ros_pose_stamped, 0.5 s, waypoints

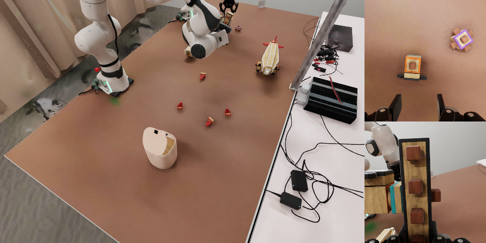R 498 -101 270, -4 97 -22, 97 -1 -24, 32. L 359 385 145, 5 2 -100, 97 23 6, 50. Camera 861 -1146 848, -33 52 -78, 87 50 -3
right_pose: {position: {x: 0.4978, y: -0.1006, z: 0.2704}, orientation: {x: -0.605, y: -0.493, z: -0.373, w: 0.501}}
right_gripper: {position: 0.0321}
left_pose: {position: {x: 0.3586, y: 0.3847, z: 0.1452}, orientation: {x: 0.621, y: 0.783, z: 0.023, w: 0.016}}
left_gripper: {position: 0.0497}

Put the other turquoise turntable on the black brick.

right_pose: {position: {x: 0.4976, y: -0.1005, z: 0.2704}, orientation: {x: -0.605, y: -0.493, z: -0.373, w: 0.501}}
right_gripper: {position: 0.0000}
left_pose: {position: {x: 0.3344, y: 0.4091, z: 0.0980}, orientation: {x: 0.597, y: 0.802, z: 0.000, w: 0.003}}
left_gripper: {position: 0.0493}
